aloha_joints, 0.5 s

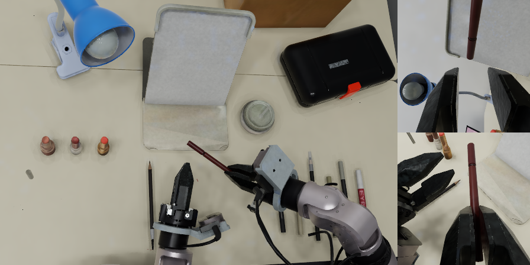R joints -42 -45 15 -23 59 68 12, 304 -32 134, 42 69 -58, 83 -56 -6, 7. L joints -47 29 -87 -18 -3 74 69, 309 46 121, 97 -15 21, 19 -11 -97, 28. Camera 142 206 874, 29 -23 -93, -2 -97 23
[-0.817, 0.512, -1.518, -0.312, -0.054, 1.284, 1.205, 0.34, -0.737, -0.790, 0.256, -0.399, 1.030, 1.181, 0.218, 0.09]

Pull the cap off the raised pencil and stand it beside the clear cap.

[-0.821, 0.513, -1.512, -0.296, -0.047, 1.277, 1.210, 0.34, -0.738, -0.790, 0.256, -0.397, 1.030, 1.179, 0.219, 0.00]
